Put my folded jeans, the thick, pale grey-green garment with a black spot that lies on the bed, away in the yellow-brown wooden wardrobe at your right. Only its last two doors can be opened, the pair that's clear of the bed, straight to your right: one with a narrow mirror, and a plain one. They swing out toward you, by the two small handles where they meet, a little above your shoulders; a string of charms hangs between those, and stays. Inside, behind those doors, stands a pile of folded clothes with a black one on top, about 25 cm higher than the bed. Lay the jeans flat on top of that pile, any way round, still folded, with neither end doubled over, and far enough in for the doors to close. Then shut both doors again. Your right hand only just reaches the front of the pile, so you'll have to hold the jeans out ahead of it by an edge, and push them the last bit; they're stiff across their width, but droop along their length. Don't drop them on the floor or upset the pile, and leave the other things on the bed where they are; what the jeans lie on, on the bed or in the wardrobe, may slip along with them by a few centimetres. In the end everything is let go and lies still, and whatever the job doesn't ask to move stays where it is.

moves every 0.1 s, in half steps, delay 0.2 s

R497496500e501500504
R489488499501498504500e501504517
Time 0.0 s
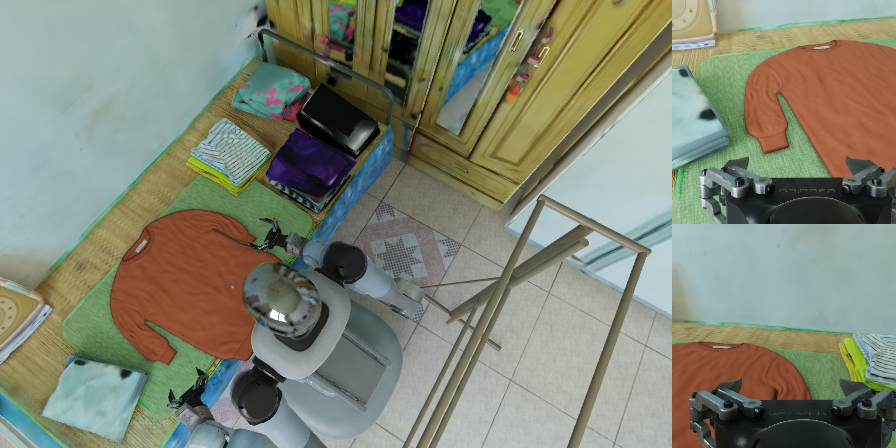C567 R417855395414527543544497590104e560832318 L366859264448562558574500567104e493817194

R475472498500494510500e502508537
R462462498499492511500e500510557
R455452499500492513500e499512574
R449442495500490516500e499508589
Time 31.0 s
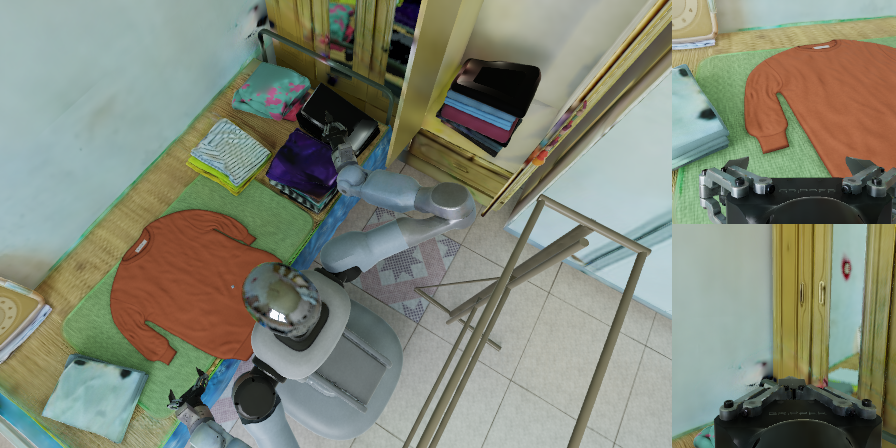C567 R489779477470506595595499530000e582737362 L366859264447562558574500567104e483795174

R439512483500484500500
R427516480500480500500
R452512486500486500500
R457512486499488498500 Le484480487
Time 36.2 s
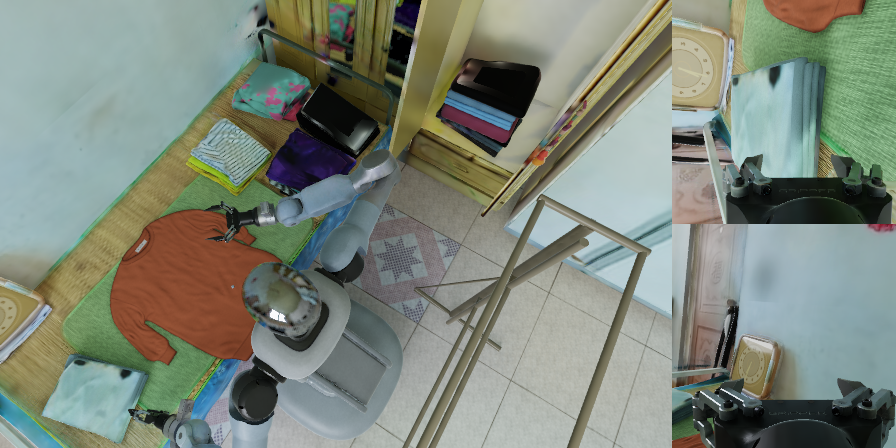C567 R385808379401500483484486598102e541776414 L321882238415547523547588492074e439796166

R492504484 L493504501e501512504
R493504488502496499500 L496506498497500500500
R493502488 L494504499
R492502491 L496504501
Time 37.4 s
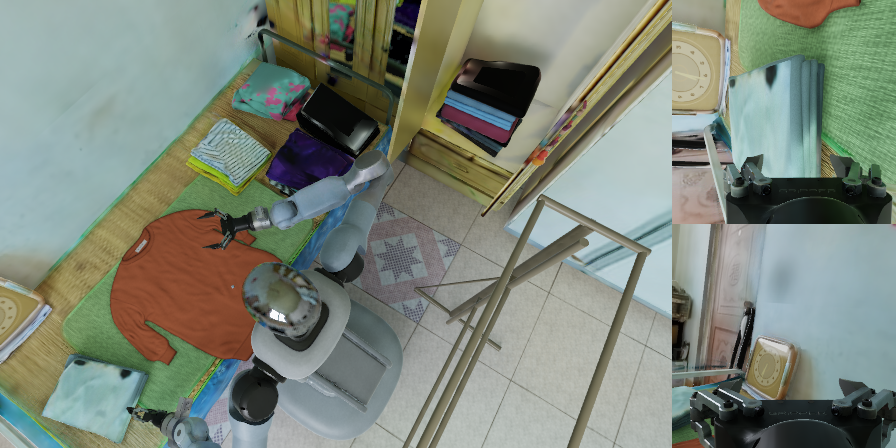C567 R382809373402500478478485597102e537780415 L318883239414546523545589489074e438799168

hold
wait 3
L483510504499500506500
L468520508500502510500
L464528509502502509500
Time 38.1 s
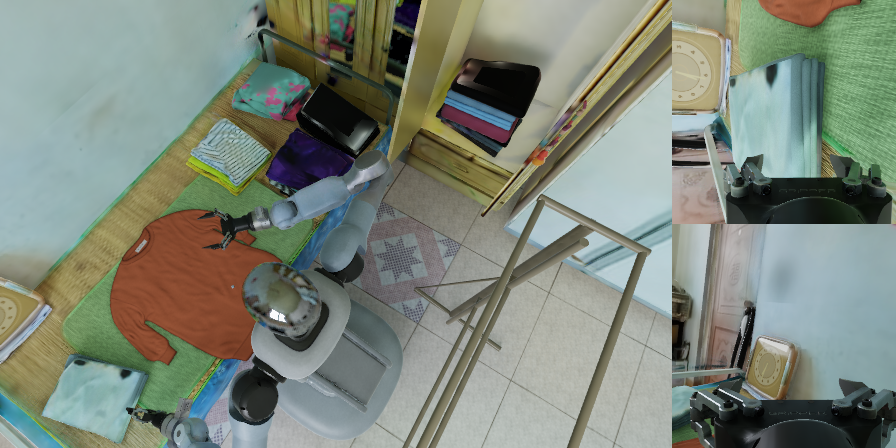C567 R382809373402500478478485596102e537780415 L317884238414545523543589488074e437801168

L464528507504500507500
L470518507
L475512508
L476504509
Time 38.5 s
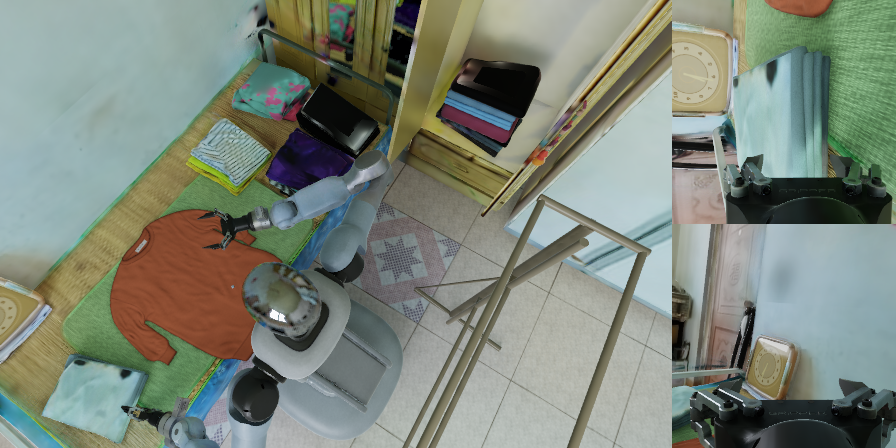C567 R382809373402500478478485596102e537780415 L310888240412540524539592490074e434807172

L478504508
L487502506
L487500506
L485498507
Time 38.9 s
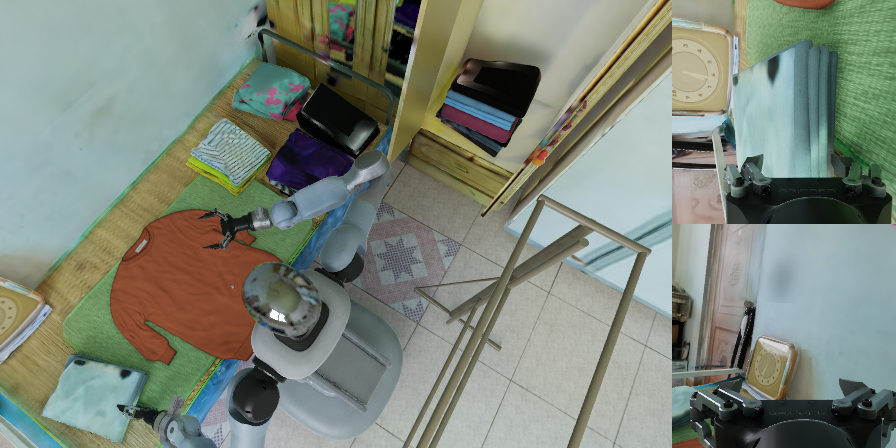C567 R382809373402500478478485596102e537780415 L306889241412540524539592490074e432810174

L482496507
L489496506
L489498506
L488498507
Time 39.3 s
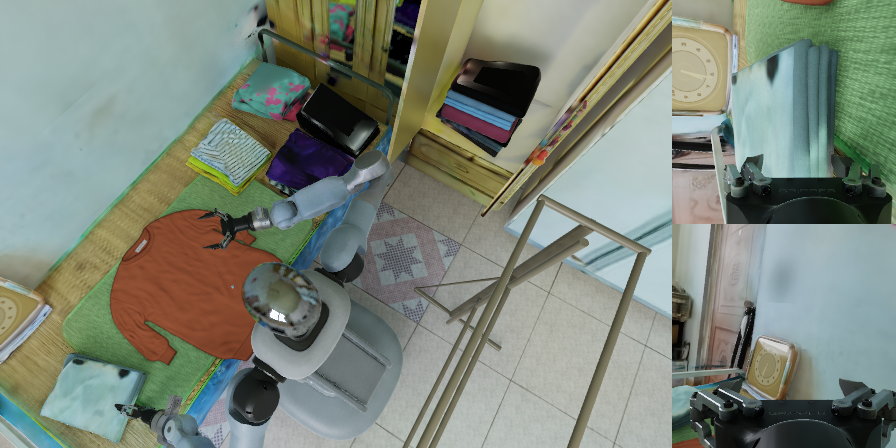C567 R382809373402500478478485596102e537780415 L304889241412540524539592490074e430811175

L485496507
L487496506
L491498505
L495500504
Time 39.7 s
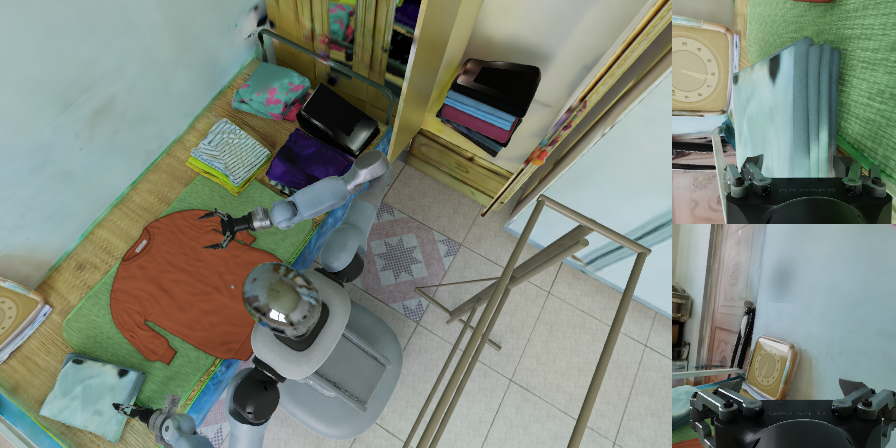C567 R382809373402500478478485596102e537780415 L301889242411540524539592490074e429812175

L498498504
L500498503
Le505508503
hold
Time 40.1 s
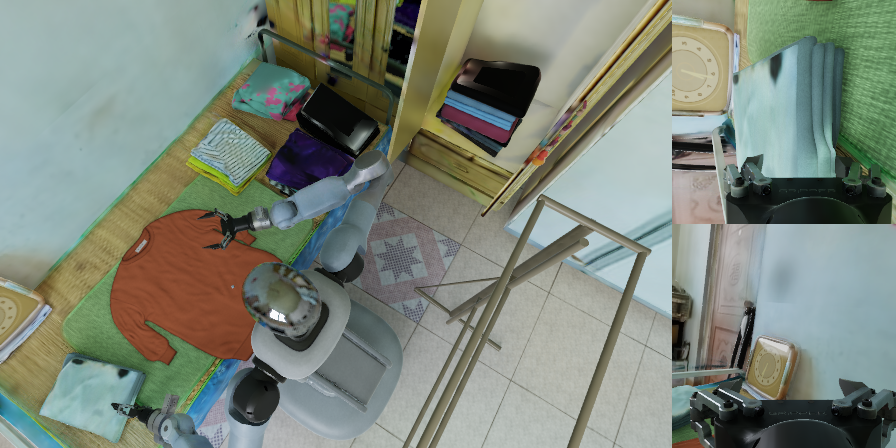C567 R382809373402500478478485596102e537780415 L301889242412540524539592490074e429812175

hold
hold
hold
L500498503500500503460
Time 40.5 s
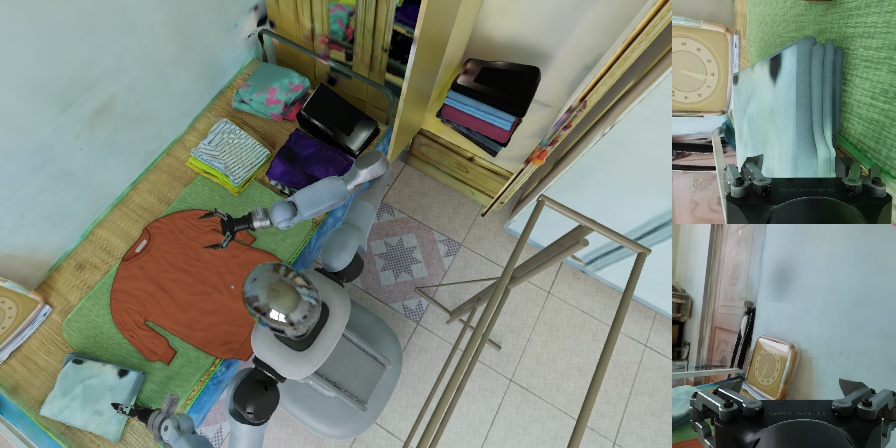C567 R382809373402500478478485596102e537780415 L301889242412540524539592490074e430813176

L500498503500500503460
L498498501500500500460
L499502498500500500460
L499500498500500500460
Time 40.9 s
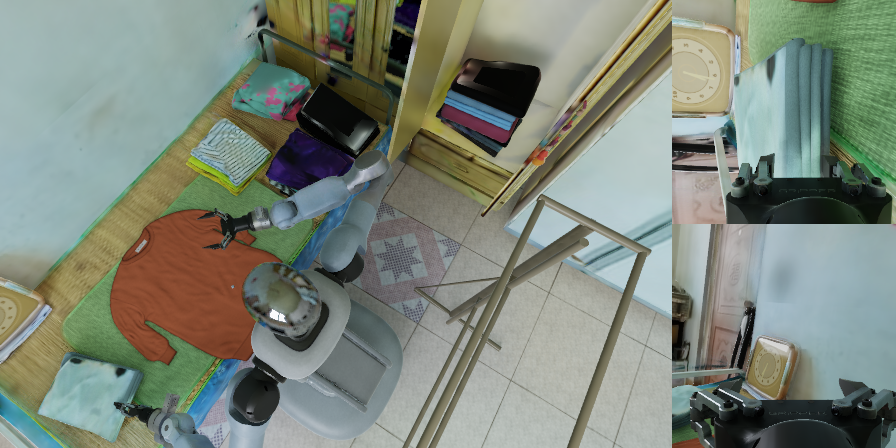C567 R382809373402500478478485596102e537780415 L301889243411540524538592490048e430813176

L499498498500500500460
L499500498500500500460
hold
hold
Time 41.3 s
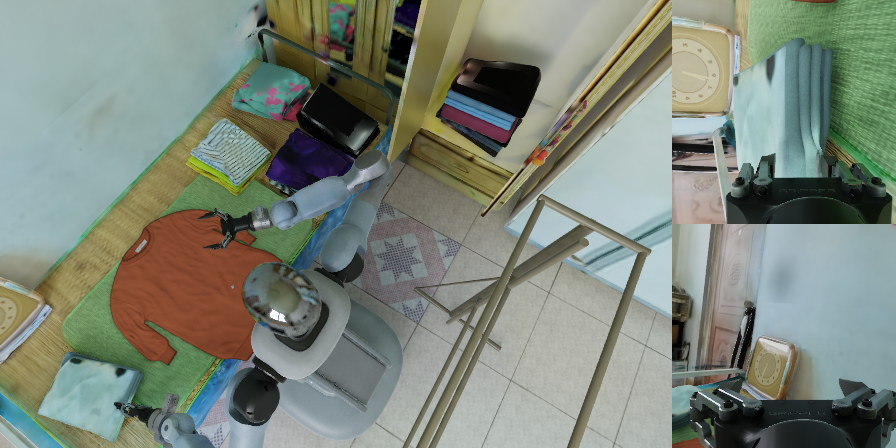C567 R382809373402500478478485596103e537780415 L301889243411540524538592490047e429812175

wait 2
L496482501498500494490
L494466502496500485490
L488450505496500485490
L488450507496502485490
L488450510494502484490
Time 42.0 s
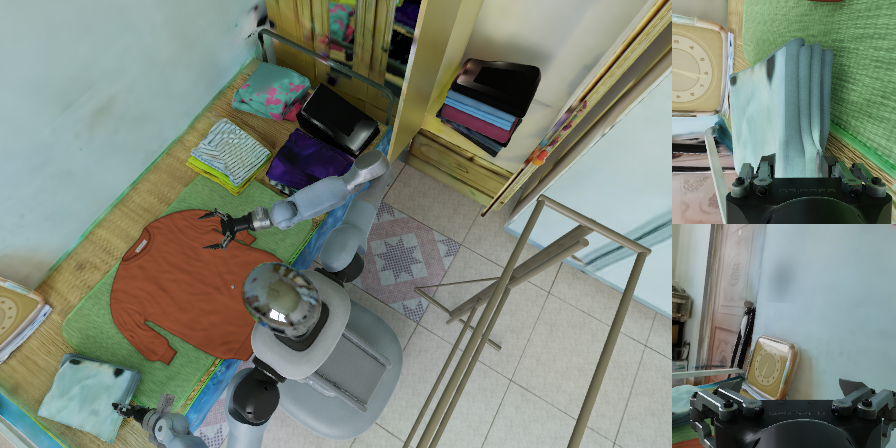C567 R382809373402500478478485596103e537780415 L300884242415548523546588488047e426807173

L485446510494500484490
L479440512496500485490
L476438512496502485490
L471436511496502485490
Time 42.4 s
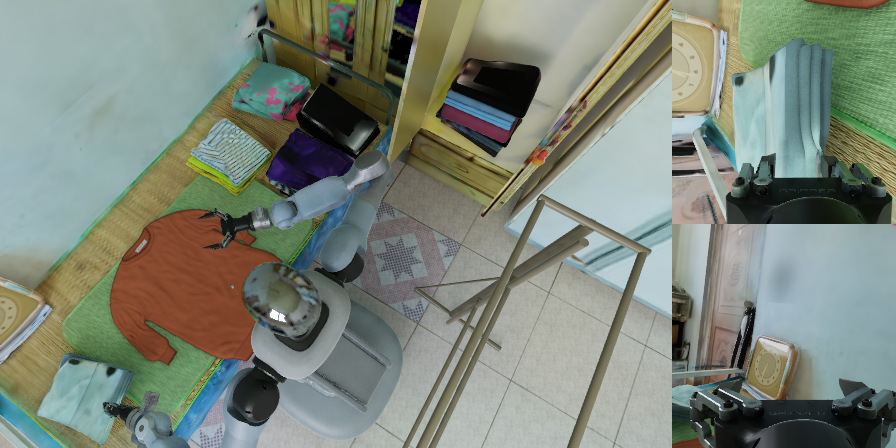C567 R382809373402500478478485596103e537780415 L297875243422560520558580485047e419797171

L471438511494502484490e457466507
L466436513496500485490e455466511
L462434511497500487490
L459436510495500488490
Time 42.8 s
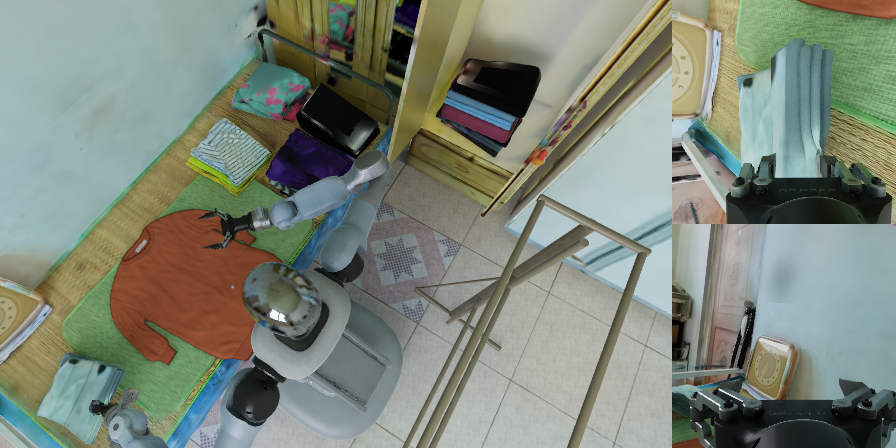C567 R382809373402500478478485596103e537780415 L292864245431570519568571482046e409787172

L461442509495500488490
L460442508495500491490
L455440506496500493490
L454440510498500491490
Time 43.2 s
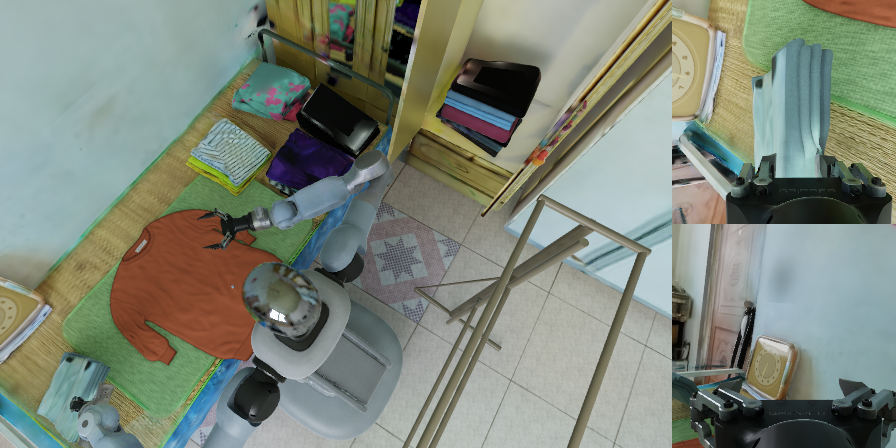C567 R382809373402500478478485596103e537780415 L286853247439577517574564479045e399780176

L452438517501498492490
L467456514
L484478508
hold
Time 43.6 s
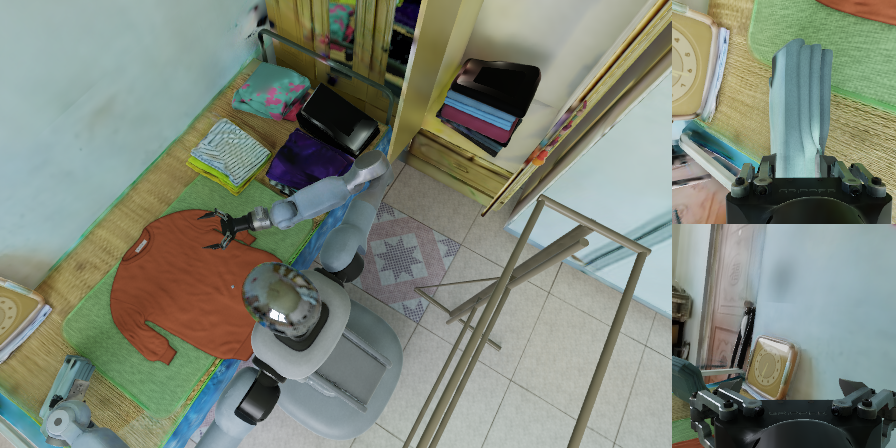C567 R382809373402500478478485596103e537780415 L278843249443581515578559479045e393786181

hold
hold
hold
hold
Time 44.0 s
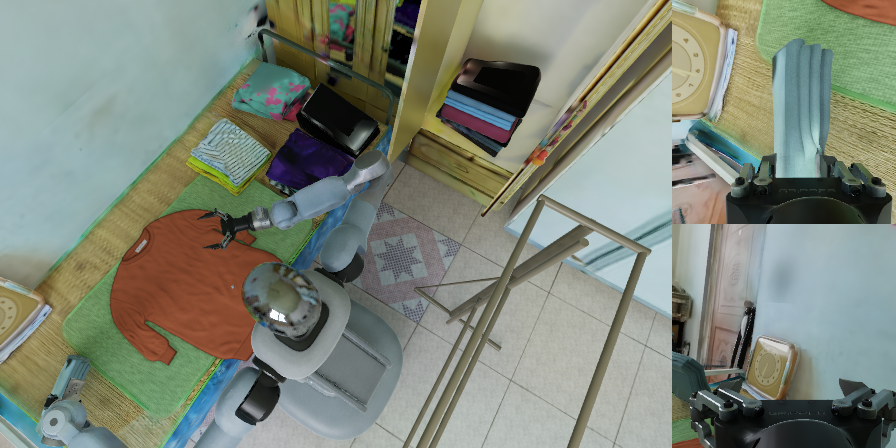C567 R382809373402500478478485596103e537780415 L278843249443581515578559479045e392787183

hold
L487474506
L474450509499502498490
L462430511
L459428510502500499490
L466426515502502499490
L467422522503504500490
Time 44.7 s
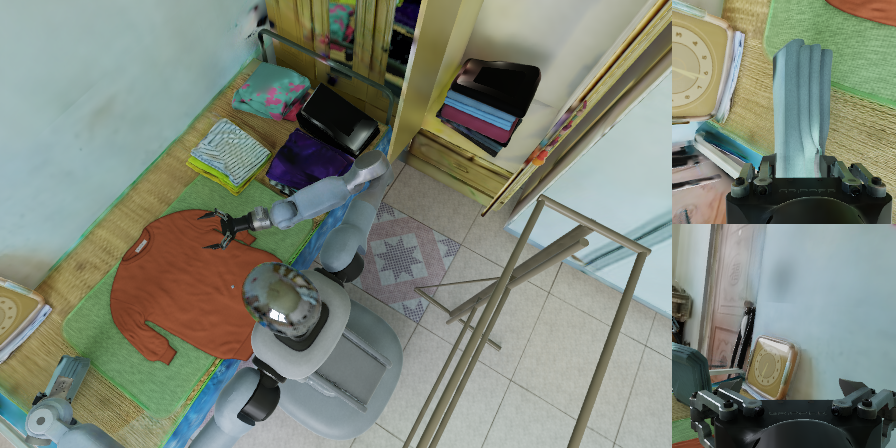C567 R382809373402500478478485596103e537780416 L273833250445582515579557477045e387790189

L479418531501508502490
L490416542501510502490
L506416555503514503490e474468522
L518420563503518503490e479464512
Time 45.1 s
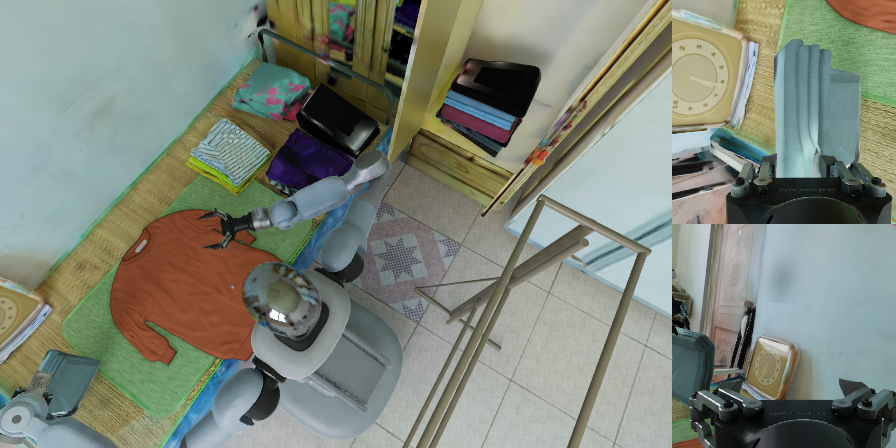C567 R382809373402500478478485596103e537780416 L269818256447583517578556472044e379789196

L528424562500520503490
L533428568500520503490
L538442570503520503490
L534452563503518503490e491470502
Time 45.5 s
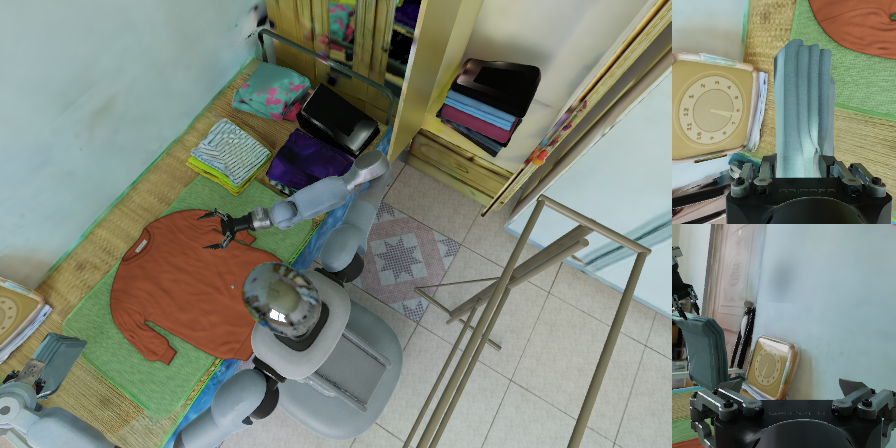C567 R382809373402500478478485596103e537780416 L275804269449583525574556463044e375784200

L532462551501516502490e495466497
L531464547500514503490
L537468550500516503490
L539470559501518502490
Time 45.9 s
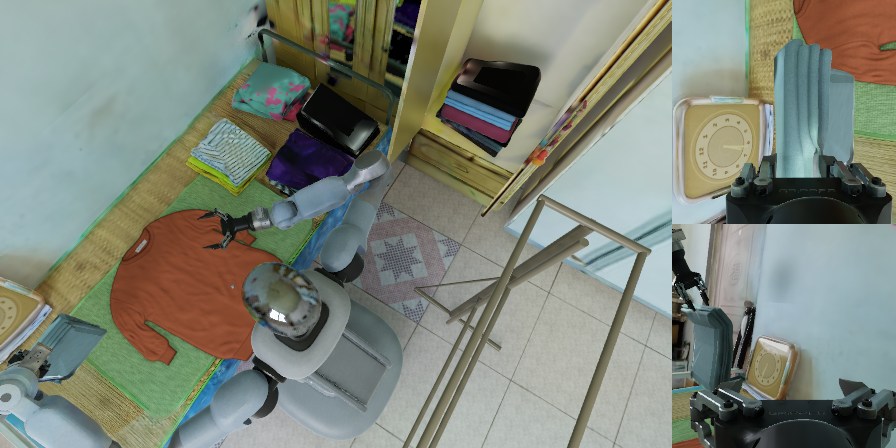C567 R382809373402500478478485596103e537780416 L282796280452582531569557455044e373780202

L541474559501518502490
L542476556501516502490
L543478558501518502490
L543480558501518502490
